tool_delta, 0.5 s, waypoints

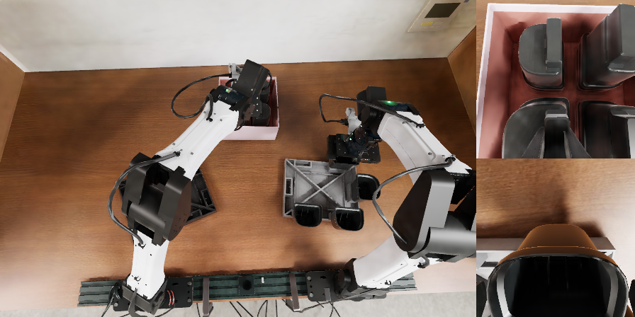R 308 710 286, 0 100 -2, 100 0 -10, 95. L 2 652 438, 0 80 59, 100 -1 1, 11. Camera 794, -1 93 37, 100 1 0

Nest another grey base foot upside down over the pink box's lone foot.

R500500500500500500501 L477500528502496501489
